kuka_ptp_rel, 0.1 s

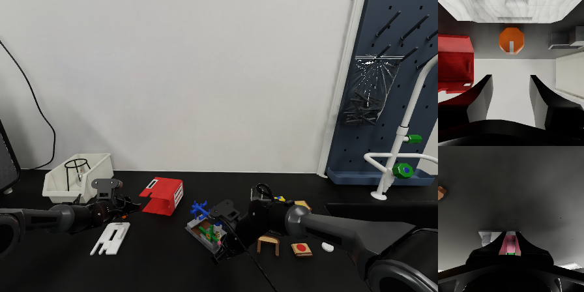R joints 29 121 -85 18 33 -29, 427 -37 39, 36 36 -86, -71 71 -1, 12. L joints 0 127 -79 -18 -13 15, 589 324 64, 91 5 -41, -6 100 0, 43. Camera -1 -16 531, 92 0 -39, 0 -100 0

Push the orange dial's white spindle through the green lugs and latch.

R: GRIP(0.0)
L: PTP_REL {A1 -0.07, A2 0.60, A3 -0.06, A4 0.25, A5 -0.46, A6 -0.31}
L: GRIP(43.3)
